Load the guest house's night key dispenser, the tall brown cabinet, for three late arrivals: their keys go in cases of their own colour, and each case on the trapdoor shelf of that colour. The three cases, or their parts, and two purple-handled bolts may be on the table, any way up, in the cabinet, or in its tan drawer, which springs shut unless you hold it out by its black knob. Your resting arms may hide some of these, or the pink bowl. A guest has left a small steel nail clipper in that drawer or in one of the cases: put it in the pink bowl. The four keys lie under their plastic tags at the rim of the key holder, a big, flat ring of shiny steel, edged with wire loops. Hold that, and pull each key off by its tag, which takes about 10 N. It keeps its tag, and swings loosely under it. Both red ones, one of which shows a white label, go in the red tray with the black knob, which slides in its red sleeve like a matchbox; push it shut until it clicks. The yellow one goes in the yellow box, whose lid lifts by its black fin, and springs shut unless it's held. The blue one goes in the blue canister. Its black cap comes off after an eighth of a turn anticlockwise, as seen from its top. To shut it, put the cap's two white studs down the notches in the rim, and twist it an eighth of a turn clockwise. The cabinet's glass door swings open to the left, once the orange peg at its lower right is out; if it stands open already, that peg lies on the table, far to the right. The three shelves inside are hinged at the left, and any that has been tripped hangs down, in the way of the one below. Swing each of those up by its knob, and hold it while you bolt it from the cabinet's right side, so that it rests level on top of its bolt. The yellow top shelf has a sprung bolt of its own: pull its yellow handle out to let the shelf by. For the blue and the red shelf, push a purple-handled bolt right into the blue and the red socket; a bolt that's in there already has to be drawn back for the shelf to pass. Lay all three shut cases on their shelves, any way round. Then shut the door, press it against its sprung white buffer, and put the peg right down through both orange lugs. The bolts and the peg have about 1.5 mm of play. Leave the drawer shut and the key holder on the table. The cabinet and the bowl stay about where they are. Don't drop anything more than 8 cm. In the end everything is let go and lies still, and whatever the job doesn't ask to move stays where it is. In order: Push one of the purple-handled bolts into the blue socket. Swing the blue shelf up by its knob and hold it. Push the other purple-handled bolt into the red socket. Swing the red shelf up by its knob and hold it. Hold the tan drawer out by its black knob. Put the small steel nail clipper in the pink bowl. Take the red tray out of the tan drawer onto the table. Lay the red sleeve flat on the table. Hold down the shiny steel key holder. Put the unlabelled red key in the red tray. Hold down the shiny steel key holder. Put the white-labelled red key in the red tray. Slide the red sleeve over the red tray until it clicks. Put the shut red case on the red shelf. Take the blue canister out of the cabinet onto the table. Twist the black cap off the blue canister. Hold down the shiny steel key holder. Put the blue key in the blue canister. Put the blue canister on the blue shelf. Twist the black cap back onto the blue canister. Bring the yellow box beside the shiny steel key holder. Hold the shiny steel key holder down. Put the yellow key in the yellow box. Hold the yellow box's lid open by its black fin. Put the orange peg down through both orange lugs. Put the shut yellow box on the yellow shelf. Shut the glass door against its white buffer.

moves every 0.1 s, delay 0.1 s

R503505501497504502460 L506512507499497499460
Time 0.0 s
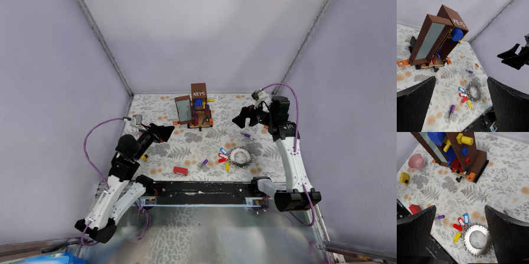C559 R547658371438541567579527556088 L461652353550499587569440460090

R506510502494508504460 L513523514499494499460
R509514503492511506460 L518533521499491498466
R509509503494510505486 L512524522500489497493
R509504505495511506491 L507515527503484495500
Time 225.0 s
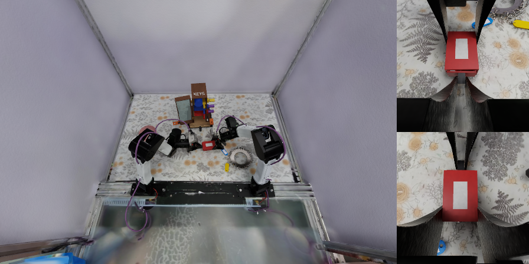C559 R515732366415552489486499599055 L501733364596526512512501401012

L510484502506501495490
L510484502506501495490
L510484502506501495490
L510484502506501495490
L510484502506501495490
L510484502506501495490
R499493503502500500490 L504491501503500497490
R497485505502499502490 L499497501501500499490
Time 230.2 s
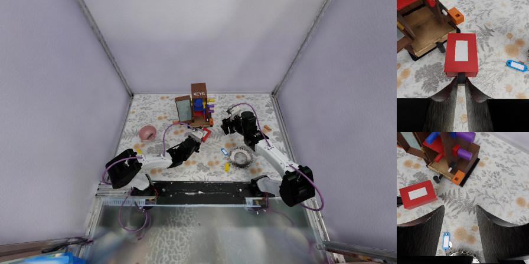C559 R534689383450541576583498555058 L500710366547533582585506448012

R507425520517523510500 L499464512505472491490
R507422520517526511500 L496466512504468493490
R506430517516521510500 L498470510504474493490
R509434516515521510500 L496472508504475493490
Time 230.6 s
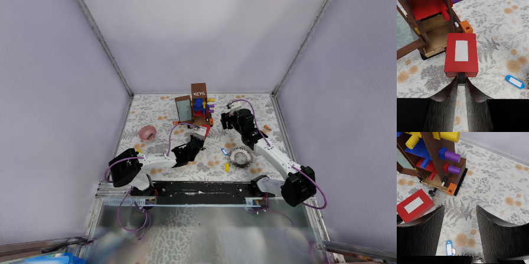C559 R534680387464535586592496540058 L501704367531530590594505466012

R509443513513517509500 L493478507503479494490
R506447510513512509500 L493475508504475494490
R504450508513508509500 L495471507504472494490
R503453506513505508500 L496472510505475494490
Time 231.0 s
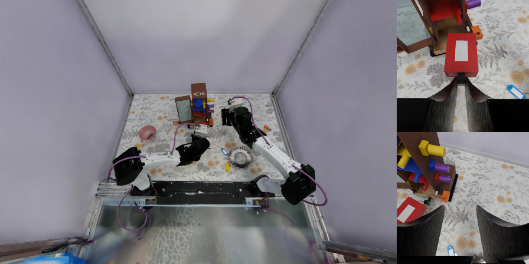C559 R536676389476533591596496527058 L500701369515530594598505483012

R500453505513503508500 L495477511505480495490
R499453505513502508500 L490483512505485496490
R498453504513502508500 L490486513504488497490
R498453504513501508500 L493482515505489496490
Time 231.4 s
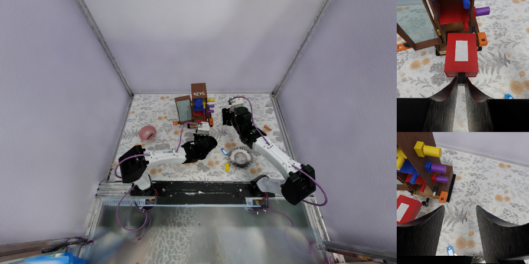C559 R537676389479533592597496524058 L500699370503530595600505495012

R498453504513501508500 L495479516506489495490
R498453504513501508500 L496479515506490495490
R498454504513501508500 L497480512506491495490
R498453504513501508500 L497481510506492496490
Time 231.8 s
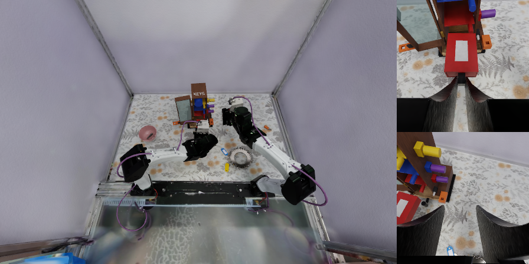C559 R537676389479533592597496524058 L499699372500530595600505499012

R498453504513501508500 L498481508506493496490
R498453504513501508500 L498481508506493495490
R498454504513501508500 L498481508506493495490
R498453504513501508500 L499481508506493495490
R498456504512501508500 L499481508506493495490
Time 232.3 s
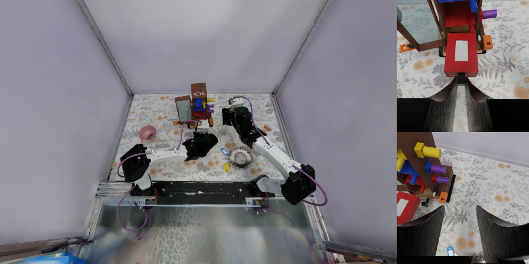C559 R537675389479533592597496524058 L499699373499530595600505500012

R498457503512501508500 L499481508506493495490
R498458503512501508500 L498481507506493495490
R498459503512501507500 L498480508506493495490
R498459503512500507500 L498482507505494496490
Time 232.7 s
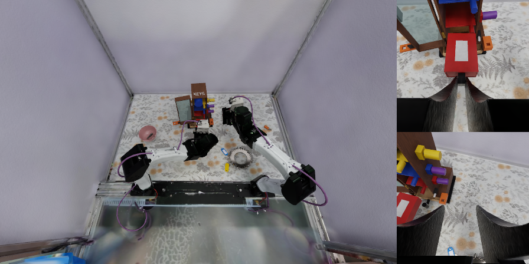C559 R537675390479532592597496523058 L499698373498529596600504501012

R498459503512500507500 L497486506505495497490
R498459503512500507500 L497487505504495497490
R498459503512500507500 L498488505504495497490
R498459503512500507500 L498487505504495497490
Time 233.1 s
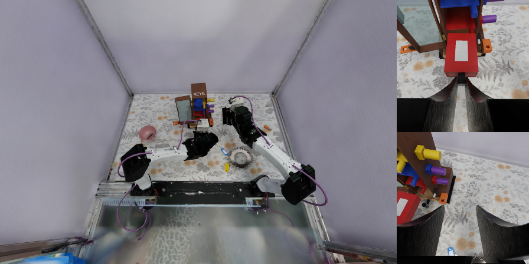C559 R537674390479532592597497523058 L499697373498529596600503501012

R498461502511500507500 L498487505504495497490
R498470502509500505500 L498487505504495497490
R499483501505500503500 L497488504504495498490
R499496501 L497488504504496498490
